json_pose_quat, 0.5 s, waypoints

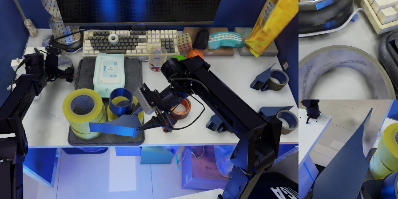R 283 -66 219, -26 84 -48, 95 30 1, 41. L 683 184 23, 71 -38 -60, -48 -88 -1, 87. Camera -14 -3 858, 49 -15 -86, -20 -98 6
{"right": {"position": [0.283, -0.066, 0.219], "rotation": [0.409, -0.508, -0.694, -0.304], "gripper": 0.041}, "left": {"position": [0.683, 0.184, 0.023], "rotation": [0.106, 0.866, -0.221, 0.436], "gripper": 0.087}}

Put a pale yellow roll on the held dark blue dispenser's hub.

{"right": {"rotation": [0.409, -0.508, -0.694, -0.305], "gripper": 0.000}, "left": {"position": [0.644, 0.194, 0.085], "rotation": [0.107, 0.869, -0.230, 0.425], "gripper": 0.088}}
